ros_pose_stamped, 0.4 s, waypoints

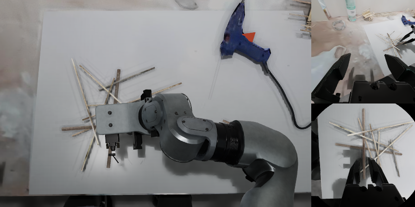R 209 -1 44, -4 39 -92, 100 9 0, 17. L 151 283 156, 74 -31 -59, -33 -94 8, 82. Camera 155 -8 688, 15 -7 -99, 3 -100 8
right_pose: {position: {x: 0.2093, y: -0.0006, z: 0.0435}, orientation: {x: -0.660, y: -0.724, z: -0.134, w: 0.149}}
right_gripper: {position: 0.0171}
left_pose: {position: {x: 0.1511, y: 0.2830, z: 0.1563}, orientation: {x: 0.883, y: -0.130, z: 0.437, w: 0.111}}
left_gripper: {position: 0.0818}

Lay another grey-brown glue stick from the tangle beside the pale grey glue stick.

right_pose: {position: {x: 0.2093, y: -0.0006, z: 0.0215}, orientation: {x: -0.660, y: -0.724, z: -0.133, w: 0.151}}
right_gripper: {position: 0.0181}
left_pose: {position: {x: 0.1511, y: 0.2830, z: 0.1564}, orientation: {x: 0.883, y: -0.130, z: 0.437, w: 0.111}}
